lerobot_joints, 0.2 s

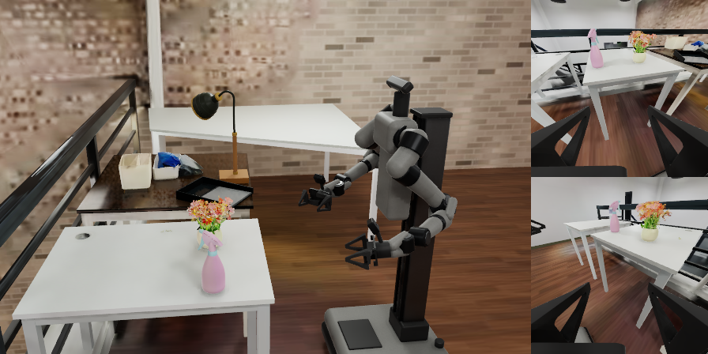R joints 46 61 -2 -145 20 -5 -12, 362 -65 66, 69 70 -17, 71 -70 0, 89. L joints 54 6 58 -137 29 9 -61, 322 385 92, 95 -26 -18, -27 -96 0, 89. Torso joints 582. Base. Camera 769 1785 887, -11 -93 -34, -99 12 0
{"right_j1.pos": 46.0, "right_j2.pos": 60.8, "right_j3.pos": -2.3, "right_j4.pos": -145.4, "right_j5.pos": 19.8, "right_j6.pos": -4.7, "right_j7.pos": -12.0, "right_grip.pos": 99, "left_j1.pos": 54.0, "left_j2.pos": 6.4, "left_j3.pos": 58.1, "left_j4.pos": -136.6, "left_j5.pos": 29.1, "left_j6.pos": 8.7, "left_j7.pos": -61.3, "left_grip.pos": 99, "t1.pos": 582.1, "forward.pos": 0.0, "left.pos": 0.0, "turn_left.pos": 0.0}

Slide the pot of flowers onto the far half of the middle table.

{"right_j1.pos": 46.0, "right_j2.pos": 60.8, "right_j3.pos": -2.3, "right_j4.pos": -145.4, "right_j5.pos": 19.8, "right_j6.pos": -4.7, "right_j7.pos": -12.0, "right_grip.pos": 99, "left_j1.pos": 54.0, "left_j2.pos": 6.5, "left_j3.pos": 58.1, "left_j4.pos": -136.6, "left_j5.pos": 29.1, "left_j6.pos": 8.7, "left_j7.pos": -61.3, "left_grip.pos": 99, "t1.pos": 582.1, "forward.pos": 9.9, "left.pos": 1.6, "turn_left.pos": 0.0}
